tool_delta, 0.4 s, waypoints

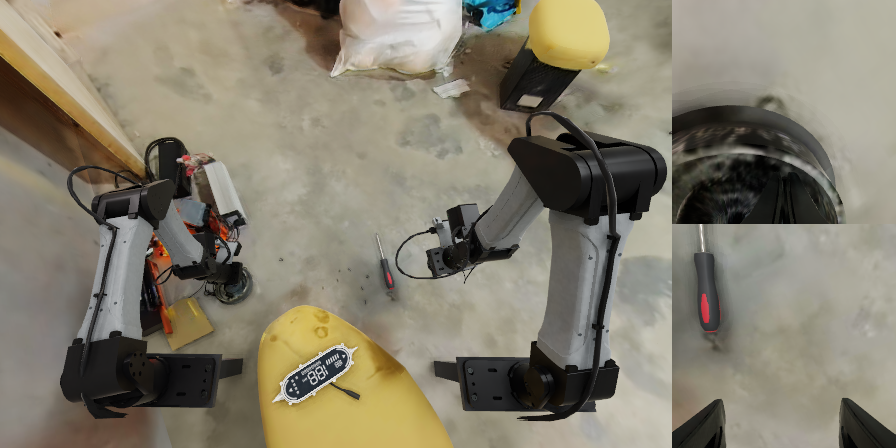R 276 775 213, -4 99 14, 98 1 20, 57. L -322 955 223, 21 97 15, 98 -20 -6, 4. Camera 997, 0 92 39, 100 0 0

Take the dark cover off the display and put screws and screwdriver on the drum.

R499500500500500500501 L482502507500496499496
